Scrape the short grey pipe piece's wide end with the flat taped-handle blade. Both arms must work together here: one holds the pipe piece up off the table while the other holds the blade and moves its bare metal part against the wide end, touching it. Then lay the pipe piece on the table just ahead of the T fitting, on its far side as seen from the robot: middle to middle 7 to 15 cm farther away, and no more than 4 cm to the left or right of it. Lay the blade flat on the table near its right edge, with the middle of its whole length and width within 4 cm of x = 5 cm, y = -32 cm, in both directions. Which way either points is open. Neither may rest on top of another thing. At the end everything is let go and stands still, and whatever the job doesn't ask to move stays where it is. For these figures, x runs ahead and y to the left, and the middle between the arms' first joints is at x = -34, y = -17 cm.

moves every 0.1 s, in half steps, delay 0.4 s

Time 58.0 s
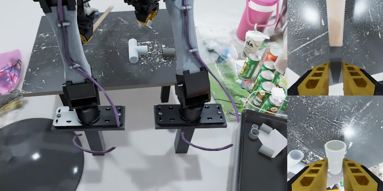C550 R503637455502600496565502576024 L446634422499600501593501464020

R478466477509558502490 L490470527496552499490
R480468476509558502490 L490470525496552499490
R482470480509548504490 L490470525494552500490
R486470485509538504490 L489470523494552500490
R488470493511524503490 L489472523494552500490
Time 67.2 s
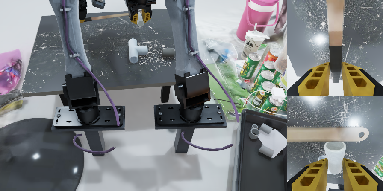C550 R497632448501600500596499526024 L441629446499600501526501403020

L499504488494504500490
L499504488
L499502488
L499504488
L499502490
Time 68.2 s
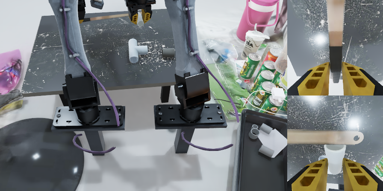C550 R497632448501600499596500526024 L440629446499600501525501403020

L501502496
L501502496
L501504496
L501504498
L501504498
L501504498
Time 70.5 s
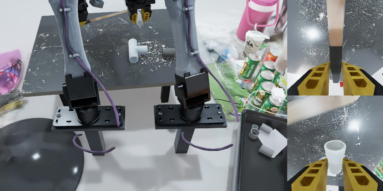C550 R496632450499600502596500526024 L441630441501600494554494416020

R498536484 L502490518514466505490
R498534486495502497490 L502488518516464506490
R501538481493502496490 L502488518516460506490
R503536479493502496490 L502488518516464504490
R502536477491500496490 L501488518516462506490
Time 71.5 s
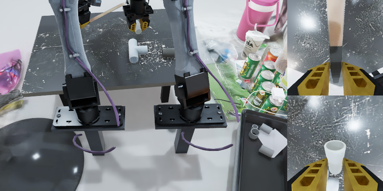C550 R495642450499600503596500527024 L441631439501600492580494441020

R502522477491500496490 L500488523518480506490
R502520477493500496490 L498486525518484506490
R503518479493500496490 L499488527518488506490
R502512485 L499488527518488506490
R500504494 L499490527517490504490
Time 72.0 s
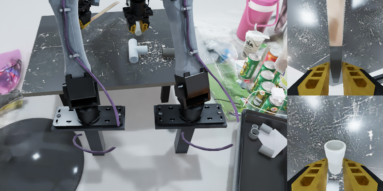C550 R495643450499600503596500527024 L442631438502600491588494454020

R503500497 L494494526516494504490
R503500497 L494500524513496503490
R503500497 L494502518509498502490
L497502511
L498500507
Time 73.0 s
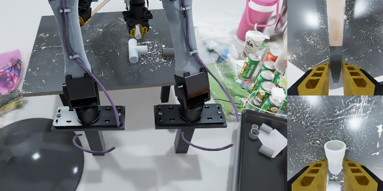C550 R495646447500600500596500527024 L442629442500600499591500459020

R501498498500500500523
R501498498500500500520
hold
R500496502
R500496502
R500480502
R500464502
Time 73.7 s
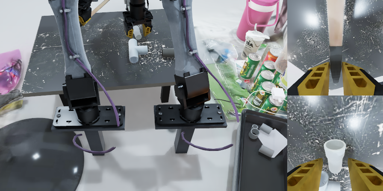C550 R495646447501600499596499527046 L442629442500600499591500459020

R500434502 L511500495
R500404506 L523500494498496500490
R497384513507502502500 L533500494
R523390500507508502500 L558498492500490500490
R548400488507516502500 L575498487500484500490
R568412476505520503500 L587498486502480500490
R560436483504518501500 L561496495502482501490
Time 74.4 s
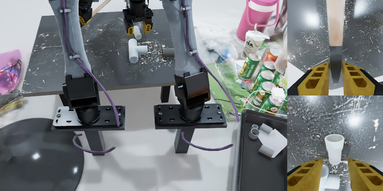C550 R496642446502600496596499527046 L444630442500600499591500459020

R565460479502520501500 L559498497504478501490
R570474474500522502500 L563500496502476501490
R581476469502526501500 L577500493502476501490
R564470486507522502500 L565500496504480499490
R562466491511522503500 L566500493504478499490
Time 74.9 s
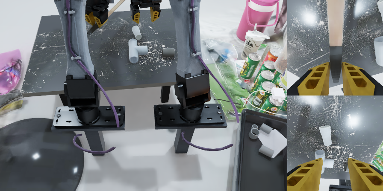C550 R503628445501600499598499519046 L458629439500600498593499462020

R564470490511522503500 L568500493504476499490
R576474483509524504500 L581498494504474499490
R564474494511520503500 L567500497504480499490
R563472494513520503500 L569500497502478500490
R564474492513520503500 L570500499502476500490
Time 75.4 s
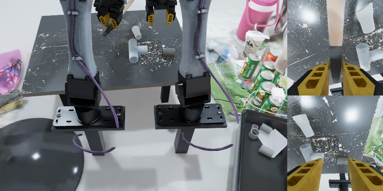C550 R517627438502600495600498506046 L472629437499600498596500471020

R575474487513522503500 L582500498504474499490
R563474494513518501500 L570500501504480499490
R563476494513518501500 L571500505502478500490
R564478492513516501500 L574500508502476500490
R577478485513520501500 L586504507500474500490
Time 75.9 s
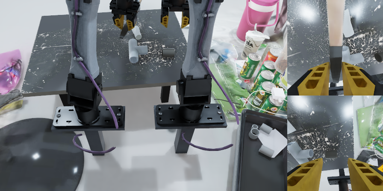C550 R530625432501600494600498491046 L486629434499600498598501480020

R564476492513516501500 L568516499496480501490
R564476492513514501500 L568524491492478502490
R565478490512514499500 L568522491490476502490
R576478481510516499500 L583518493492474502490
R563478486510512499500 L568518493493480504490
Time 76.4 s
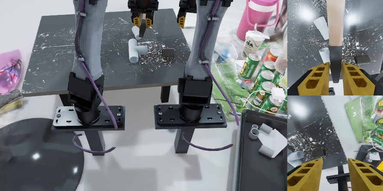C550 R545624428500600494597498474046 L502626434501600503599500488020

R563476486510512499500 L569520487491480504490
R565476481508512498500 L568522485489476505490
R577474476508516498500 L579522486491474504490
R565474481508514498500 L563524486491480504490
R565472481508512498500 L556538484489482507490
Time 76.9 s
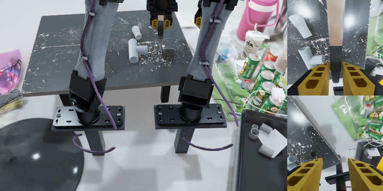C550 R558623424500600496592499461046 L517627432502600504600498497020

R570470482510514498500 L550550487489480507490
R580466482510516498500 L557562488489480507490
R573468488509514496500 L541576490491484506490
R552472495508508498500 L525580492493490504490
R535482499504502499500 L511576501495492503490
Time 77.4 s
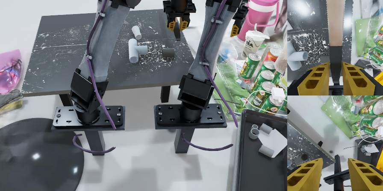C550 R571622419499600495586499449046 L531627430502600504600498506020

R527486501504500499500 L505576503495494503490
R521488503 L505574505495494503490
R517488504 L505572503495494503490
R514488507 L502568501495496503490
R512488507 L502566501495496503490
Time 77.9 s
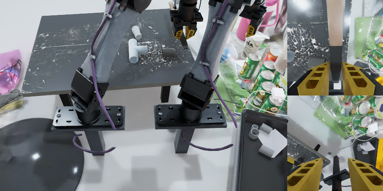C550 R581619415500600498580499441046 L536635428501600501599499511020

R512488507 L500558502495496503490
R510490508 L500558500495496503490
R505494505 L500560498493496504490
L500562498493496504490
L500556498493496504490
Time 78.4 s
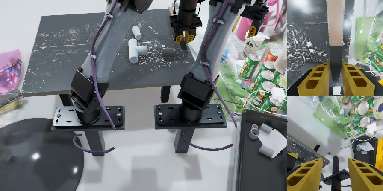C550 R583619415500600498580499440046 L537640429501600502599499512020

L499552496493496506490
L497548497493496506490
L497546497493496506490
L497546497493496504490
L497546497493496506490
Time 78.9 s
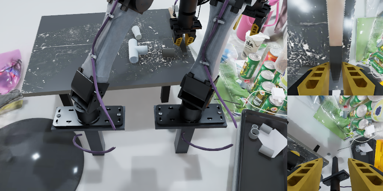C550 R584618416501600499581499441046 L537642429501600502599498512020

L497540497493498504490
L497524497
L500508498
L500504498
L501504498
L500504498
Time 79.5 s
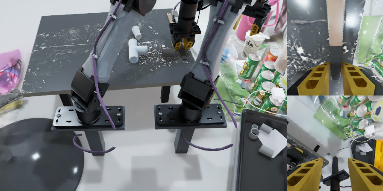C550 R584618416501600499581499441046 L537647429499600500599501513020

L500504498
L500504498
L501504498
L501504498
L501504498
L500504498
L500504498
L501504498500500500521
L501504498500500500521
L500504498500500500518
L500500500
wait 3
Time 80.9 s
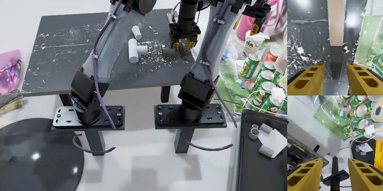C550 R584618416501600499581499441046 L536648429499600500599501513039

L500486500
L500472500
L500434500
L500398500
L489362499
L474344494
L448344482
L448370482
L436366483
L445382485
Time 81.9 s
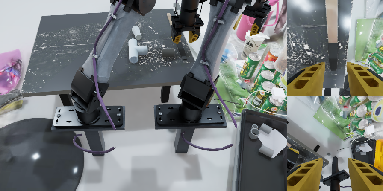C550 R584618416501600499581499441046 L538639430500600501599500513040

L451390486
L466410486501506498500
L476424486503506497500
L482436488503506497500
L485438489505506497500
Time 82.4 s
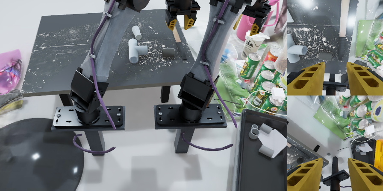C550 R584618416501600499581499441046 L531625430498600499599503515040

L485438491505506497500
L488438493505506495500
L488444493505504495500
L488462495
L493486496
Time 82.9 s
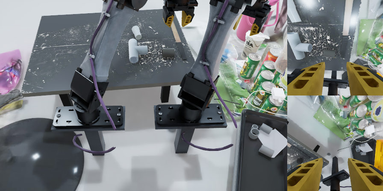C550 R584618416501600499581499441046 L529622429497600497599504515040

L498504499
L502512501
L504512501
L505512503
L505510503
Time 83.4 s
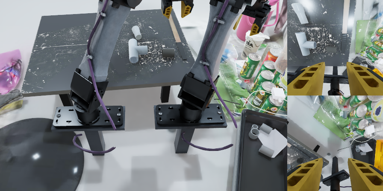C550 R584618416501600499581499441046 L527613428499600501599501513040

L503510503
L503510503
L503510503
L503510503
L503510503
L500510502
L500506502
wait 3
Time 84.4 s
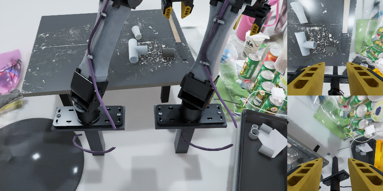C550 R584618416501600499581499441046 L527613428499600500599501513040

hold
hold
hold
hold
hold
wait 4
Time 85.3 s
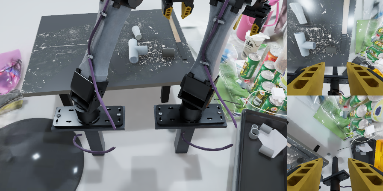C550 R584618416501600499581499441046 L527614429499600500599501513040

done
